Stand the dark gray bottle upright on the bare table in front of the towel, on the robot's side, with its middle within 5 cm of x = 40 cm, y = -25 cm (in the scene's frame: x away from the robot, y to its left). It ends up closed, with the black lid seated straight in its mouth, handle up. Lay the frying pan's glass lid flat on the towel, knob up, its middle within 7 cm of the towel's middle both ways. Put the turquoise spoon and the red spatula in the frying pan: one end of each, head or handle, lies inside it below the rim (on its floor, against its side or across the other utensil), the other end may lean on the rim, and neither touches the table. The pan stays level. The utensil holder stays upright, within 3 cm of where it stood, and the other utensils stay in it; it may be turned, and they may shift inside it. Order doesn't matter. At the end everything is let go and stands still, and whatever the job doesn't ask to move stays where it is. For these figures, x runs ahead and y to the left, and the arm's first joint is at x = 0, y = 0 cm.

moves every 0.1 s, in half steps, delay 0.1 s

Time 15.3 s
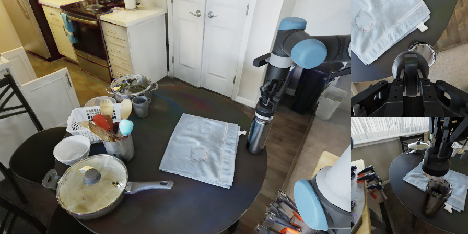C540 R595626424500600500581500559019

R545498503
R525498500
R513496500
R506496500
R504496499
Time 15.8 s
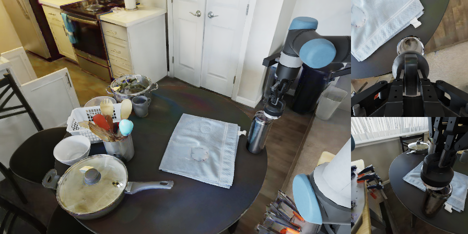C540 R603626425500600500581500559019

hold
hold
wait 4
R486510516494500494490
R471516534487500489490
R462526546483500488490
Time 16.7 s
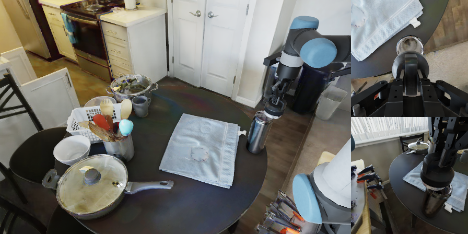C540 R603626425500600499581500559019

R458534553480500484490
R466536543485500488490
R476538532490500492490
R484534522
R491528514500500500490
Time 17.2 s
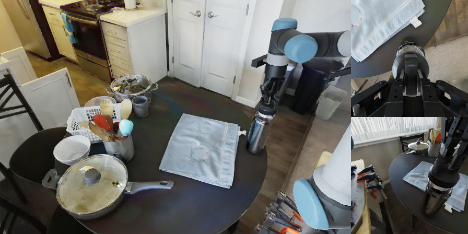C540 R598631431506599491581500559019

R495522509
R496518505505500504490
R499518502509500505490
R501516498510500508490
R503516497512500508490
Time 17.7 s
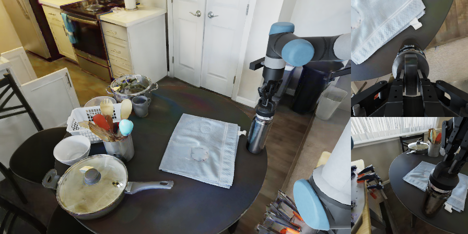C540 R597634432506600493581500559019

R504514495514500509490
R504516495512500508490
R503518497510500508490
R503520499507500505490
R500522500505500504490
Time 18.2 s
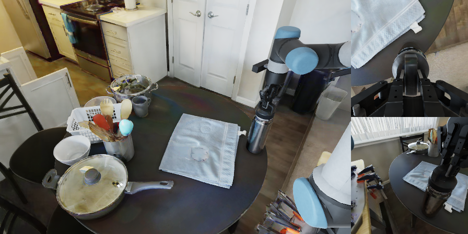C540 R598636431501600498581500559019

R500516500
R500512500
R499508502
R499506502
R499504502
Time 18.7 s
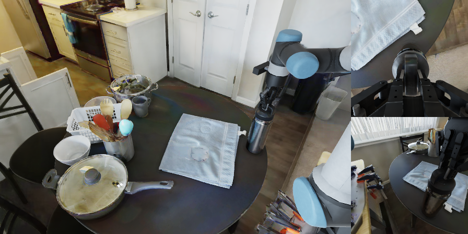C540 R598638431500600500581500559019

R499504502
hold
hold
R500502500500500500535
R500502500500500500535
R500472500500500500535
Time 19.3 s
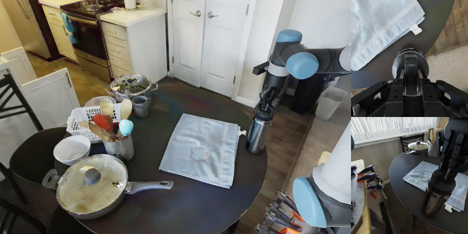C540 R598638431500600501581500559019

R501442498500500500535
R482400491500498500530
R464368487500496500516
R413390469500488500500
R366422453500482500500
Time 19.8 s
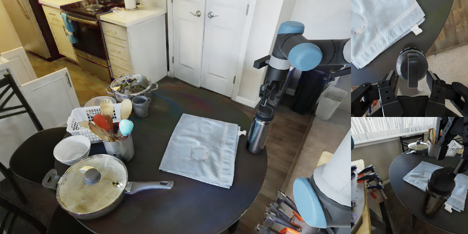C540 R596630430500600500580500560054

R327460437500476500500
R303486428500474500500
R291500424500472500500
R286510422500472500500
R282514421500472500505
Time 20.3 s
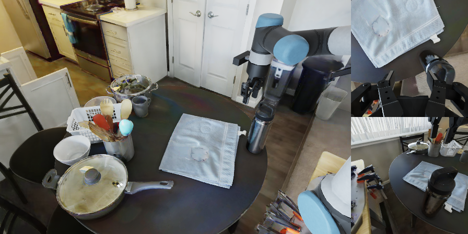C540 R572623422500600500573500569054

R280516420500470500505
R280518420502470501506
R280518420502470501506
R280518420502470501500
R278518419500470500500
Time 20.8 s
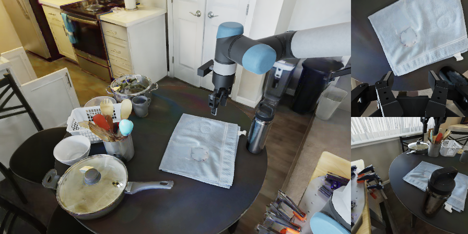C540 R539626410500600500561500579060

R278518419500472500500
R279520417500472500500
R279520417500472500505
R279520417500470500505
R279520417501470498506
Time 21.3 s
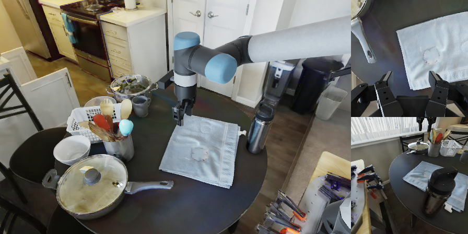C540 R506629399500600500549500587060

R279520417501470498506
R281520416501470498500
R281522416500470500500
R281524418500470500500
R283528419500470500500
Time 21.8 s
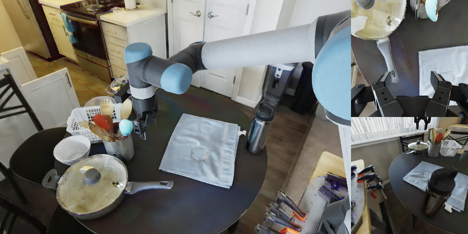C540 R473632387500600500534500594066

R287548424500472500500
R292568428500472500500
R307600440500472500500
R318628450500472500500
R342640461500474500500
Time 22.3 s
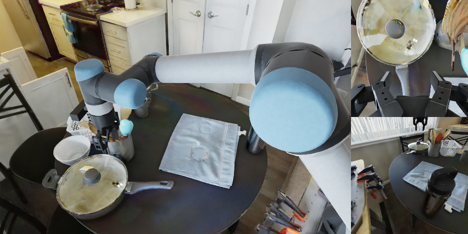C540 R442641377500600500520500598066

R362642470500476500500
R395618478500482500500
R423592483501486498500
R452560487501490498500
R472536490
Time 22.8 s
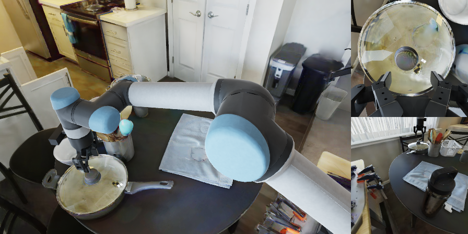C540 R422659373500600500509500600066

R486520493
R493510495
R497504497
hold
hold
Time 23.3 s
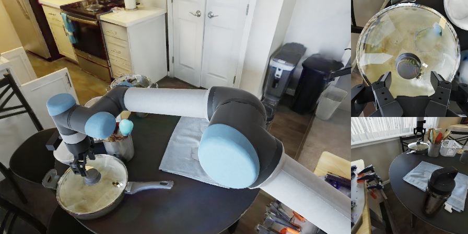C540 R420663372500600500507500600066

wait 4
R499522496
R496546492
R496560492
R496570492
R499562496
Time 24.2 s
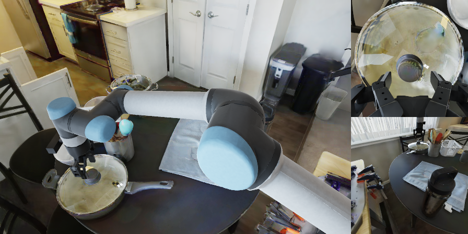C540 R419667371501600500507500600066

R499552497
R501540498
R501530498
R501522498
R501514498
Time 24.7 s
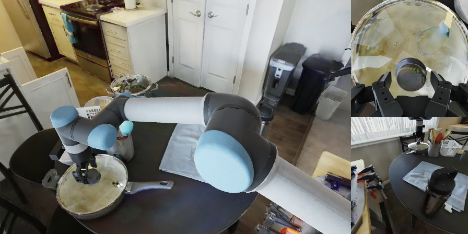C540 R419673371501600500507500600066

R500510500500502500460
R500506500500502500460
R500504500500502500460
hold
R500500500500500500460
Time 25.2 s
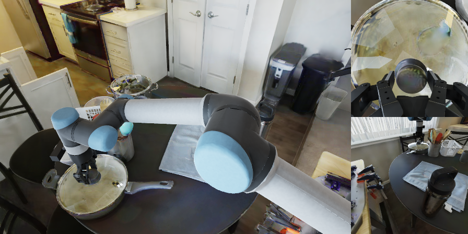C540 R419674371500600500507500600052

R500500500500500500460
R500500500500500500460
R500500500500500500460
R504472499
R507442498
R540422489
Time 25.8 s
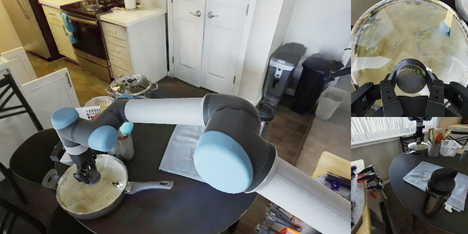C540 R419674371501600500507500600048

R571406480500500500460
R615418469499500502460
R650436460499500502460
R680454466
R699468473
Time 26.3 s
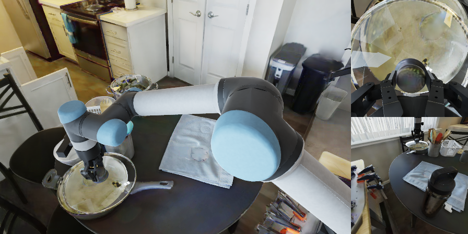C540 R432666367502600500508500600047

R707478508
R709484538
R701490580
R693492613
R682494639
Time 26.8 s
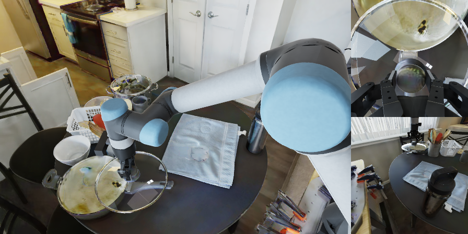C540 R462665369502600499508501600047

R677496654
R673496663
R672496667
R671496669
R671498669
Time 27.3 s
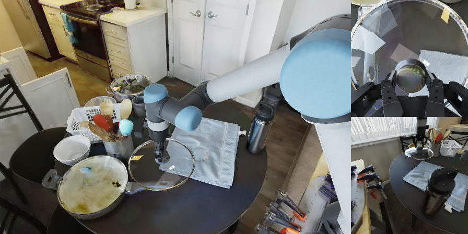C540 R489666391501600499508501600047

R671498671
R671498671
R659514661
R649528648
R615552617
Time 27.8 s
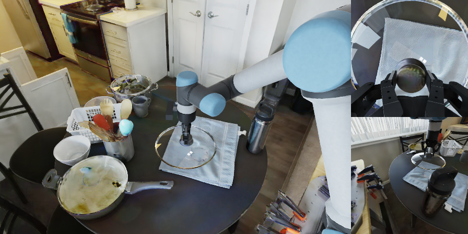C540 R515669416501600499508501600047

R587572588
R558584559
R537590539
R523586525
R515582518
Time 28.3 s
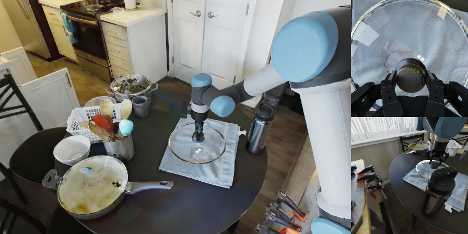C540 R527680428501600499508501600047

R510566514
R507552511
R505536510
R504524508
R502514507
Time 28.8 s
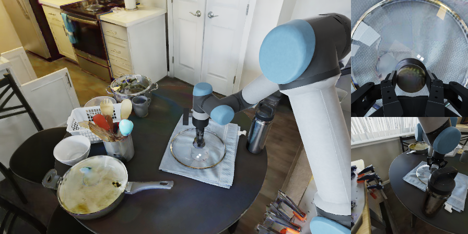C540 R529690430501600499508501600047

R502506507
R502502505502498501520
R502500505502498501520
R503498503500498500520
R501498503500500500520
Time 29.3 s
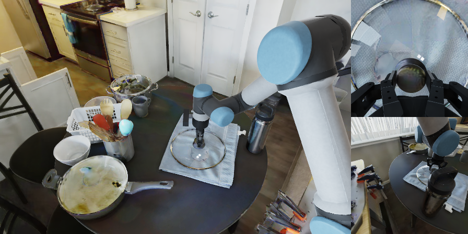C540 R529691430500600500507500600049

R501498503500500500519
R501498503500500500505
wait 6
R499470502
R499440502
R488394498
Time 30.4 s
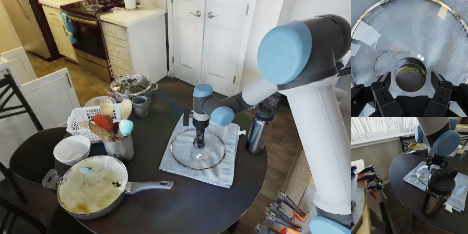C540 R529690430500600500507500600068

R477356494
R441336481501502503495
R408328472503504503495
R378330461502506505491
R357334454502506505491
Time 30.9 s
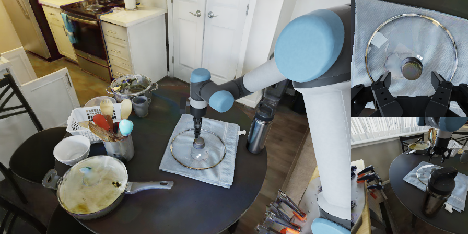C540 R523671429500600500508500600066

R346336450504506506491
R339338445504506506492
R337338444504508506491
R335338444504508506492
R328350441502508505492
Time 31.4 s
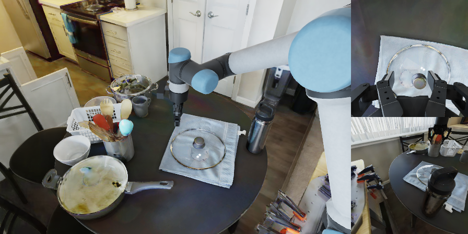C540 R501647422498600502511499599056

R320362438502508505493
R307396434502508505500
R298428430502508505500
R303458432502506505500
R315482436503506503500
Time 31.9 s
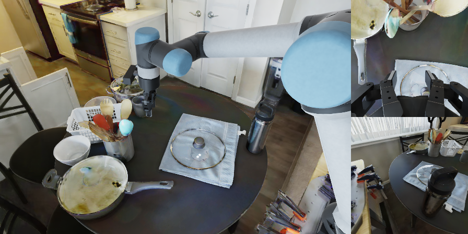C540 R474628414495600504515497599049

R351496447
R387502460
R427506472
R457506483
R476506489
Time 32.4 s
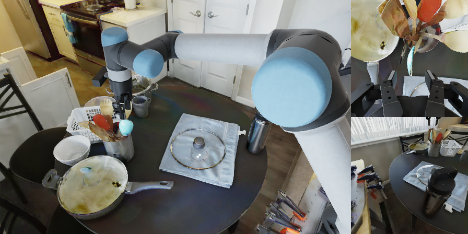C540 R453627407494600505517496598049

R487504493
R493504495
R497504497
R499504497
hold
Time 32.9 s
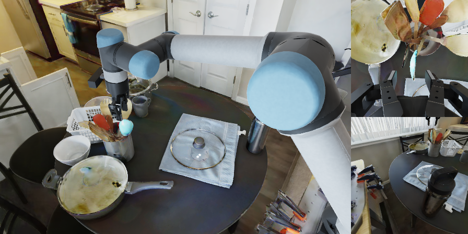C540 R450627406494600505518496598049

hold
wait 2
R509522505499502502493
R518544510499506502493
R515564512499506502493
R511576512
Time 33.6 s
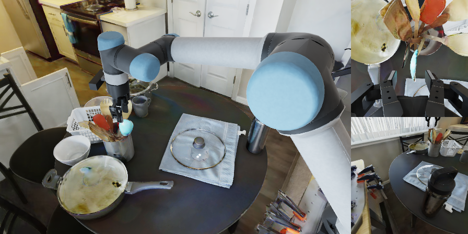C540 R451630406494600505518496598046

R503576510
R499576508
R498564506
R498554506
R499540504
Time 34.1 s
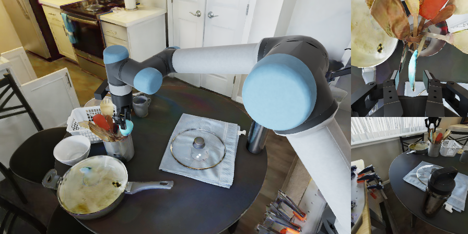C540 R452641407494600505520496598042

R499530504
R501518503
R501512503
R501506503500500500460
R501502503500500500460
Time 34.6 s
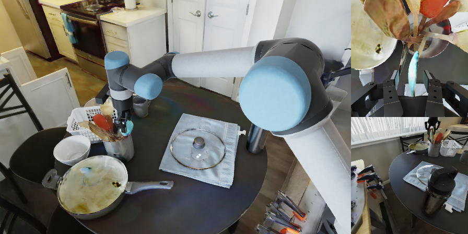C540 R451645408494600505520496598042

R501500503500500500460
hold
R502498501500500500469
R502498501500500500482
R500498500500500500488
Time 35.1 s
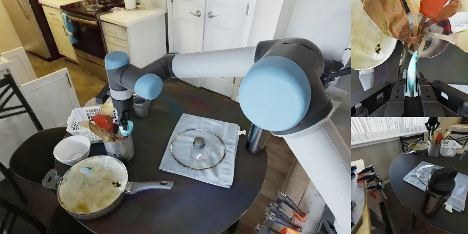C540 R451645408493600505520496598011

R500498500500500500488
R500498500500500500488
hold
R510478489
R520460480
R532438469
R537420460
R541410455
R543404451
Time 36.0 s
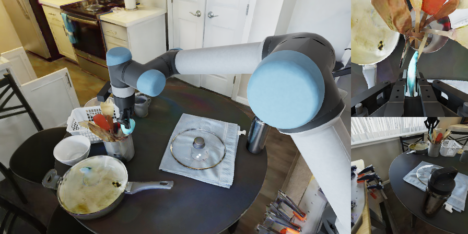C540 R455639405494600505520497598011

R546398448
R548394447
R552384442
R556376439
R559370436
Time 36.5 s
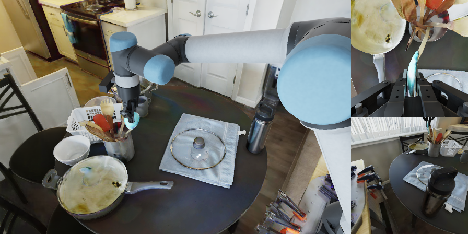C540 R462625398494600505520497598011

R561364435
R577364426507498505490
R593366416511498510490
R621374405521496518490
R641382395529494525490
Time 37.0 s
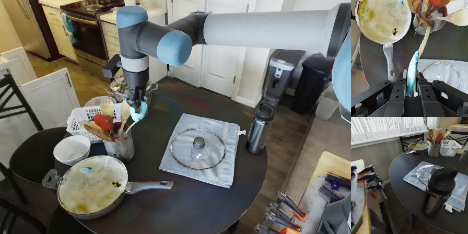C540 R472606388492600506520495598011

R633414369534494529490
R619442345537492532490
R571492324534494529490
R527530310529494525490
R489560303524496521490
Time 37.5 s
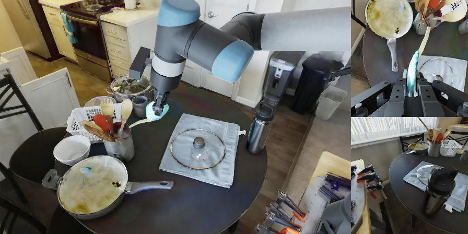C540 R490595368479595522518482597011

R466578301521496518490
R449598310519496517490
R437612319517496517490
R421638364516498516490
R410660407514498514490
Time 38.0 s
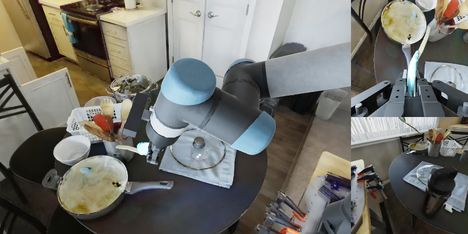C540 R485608340469590532518473594011

R401676463512498513490
R398686506511498510490
R396690537509498510490
R396692554508498507490
R394690564508498507490
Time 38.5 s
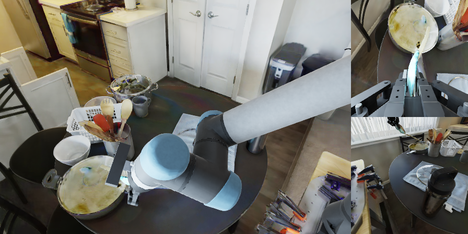C540 R470634335464586537519468593011

R393690568508498507490
R408674563509498510490
R423660555511500510490
R444632544513500511490
R459608532513500511490
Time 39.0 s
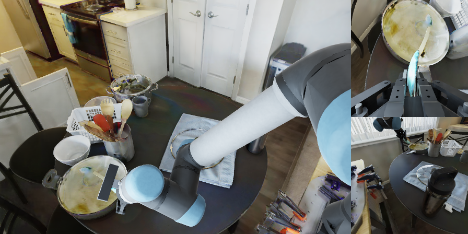C540 R455664345460582541520464591011

R473580522511500510490
R479558516507500509490
R486540510506500506490
R489526507504500506490
R492516506
